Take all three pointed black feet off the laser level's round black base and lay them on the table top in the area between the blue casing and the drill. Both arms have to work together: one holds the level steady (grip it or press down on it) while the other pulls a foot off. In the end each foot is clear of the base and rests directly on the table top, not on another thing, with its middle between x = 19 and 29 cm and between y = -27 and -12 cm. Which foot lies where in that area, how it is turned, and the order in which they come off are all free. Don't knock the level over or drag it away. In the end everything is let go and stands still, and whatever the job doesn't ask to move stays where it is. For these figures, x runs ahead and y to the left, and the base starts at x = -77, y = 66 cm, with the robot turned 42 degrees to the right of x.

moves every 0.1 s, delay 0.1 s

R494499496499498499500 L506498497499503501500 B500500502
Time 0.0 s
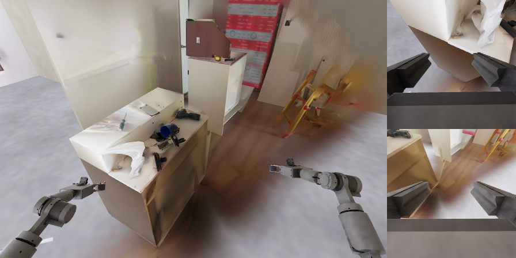C536 R610686414499566576600502499076e614641273 L372700398497567574600502502076e373643257 E500537

R486492497500495498500 L512497495498507502500
R475491490499490497495 L525493491497513503500
R466490483498487496495 L534491487496518504500
R458489478498484495492 L540489484495522505500
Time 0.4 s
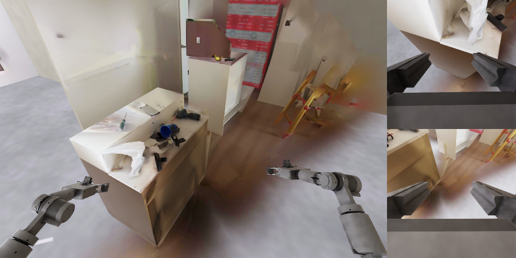C536 R602686409494568573600499509073e616642272 L381697395505570572599506487075e368642258 E500537

R452489475497482495500 L544487483495524506500
R451489474496481494494 L545488482494524506495
R450489474496481494500 L544488482494524505495
R450489473497481494494 L545486483495525505495
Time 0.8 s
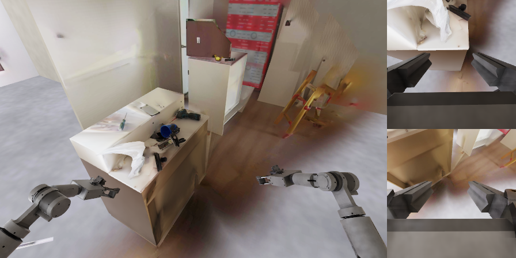C536 R583685396481575564593493536064e618642270 L401692388524577560587512451073e356638265 E500537

R450488473497480494500 L545487483495525506500
R450488473496481494493 L545487483494524506500
R450488473496481495495 L545486483494524506500
R450489473497481495493 L545485484495524506500
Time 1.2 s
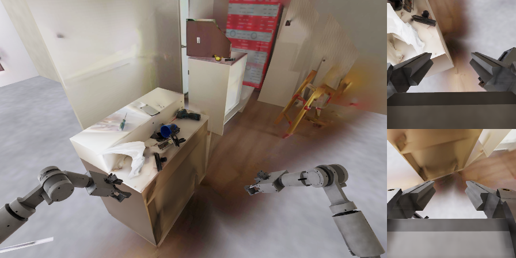C536 R565683384473581552580489559058e617641274 L419687381535583544564513424070e351633278 E500537

R450489473497481494500 L545485484495524505500
R449488473497480494494 L546485485495524505500
R449488474497480495500 L545486485494524506500
R450489474497481495494 L546485484494524506495
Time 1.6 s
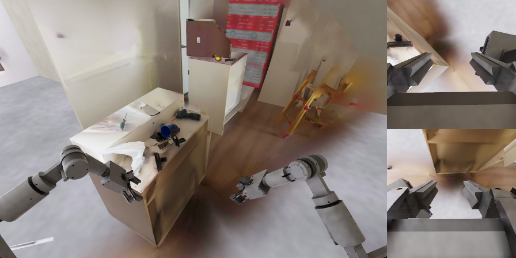C536 R542680369466587535555488582048e609639284 L441680372540589520525510404070e359626301 E500537

R451489473497481494500 L546484484495524505495
R458489478497484495495 L541486486496521505500
R464490483498487497500 L535488488496518505500
R475492490499491498500 L524492493497512503500
